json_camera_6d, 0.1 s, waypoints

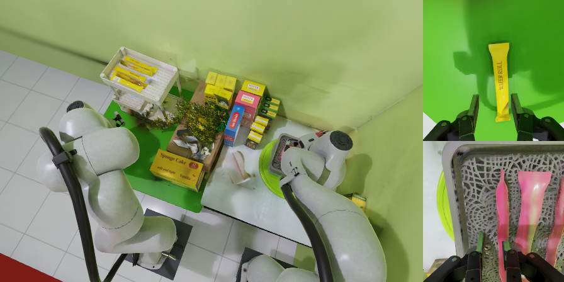R 381 118 979, 0 35 94, 38 -86 33, 27. L -513 0 1167, 1 37 93, 65 70 -29, 49. Camera 1134, 0 -36 -93
{"right": {"position": [0.381, 0.118, 0.979], "rotation": [-0.924, -0.358, 0.134, 0.382, -0.864, 0.328], "gripper": 0.027}, "left": {"position": [-0.513, 0.000, 1.167], "rotation": [0.760, -0.607, 0.232, 0.650, 0.704, -0.286], "gripper": 0.049}}

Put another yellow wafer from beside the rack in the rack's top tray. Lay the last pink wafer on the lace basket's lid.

{"right": {"position": [0.381, 0.118, 0.979], "rotation": [-0.918, -0.371, 0.142, 0.397, -0.859, 0.323], "gripper": 0.027}, "left": {"position": [-0.513, 0.013, 1.175], "rotation": [0.747, -0.624, 0.230, 0.665, 0.698, -0.265], "gripper": 0.049}}
